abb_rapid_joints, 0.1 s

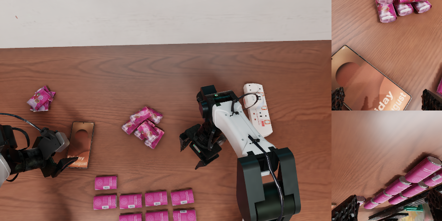R joints 11 109 77 -71 -25 62, 274 -129 97, -29 36 -89, -81 -59 3, 69. L joints 21 92 47 -35 49 75, 306 240 100, 38 -65 -66, -85 -53 3, 69. Camera 53 -43 920, 42 -2 -91, -3 -100 0
T_ROB_R: MoveAbsJ [11.4,109.2,76.7,-71.3,-24.6,61.7], vmax, fine, tool0;
T_ROB_R: g_MoveTo 69.2;
T_ROB_L: MoveAbsJ [20.7,91.7,47.0,-35.4,48.8,74.7], vmax, fine, tool0;
T_ROB_L: g_MoveTo 69.3;

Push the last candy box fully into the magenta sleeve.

Stop;
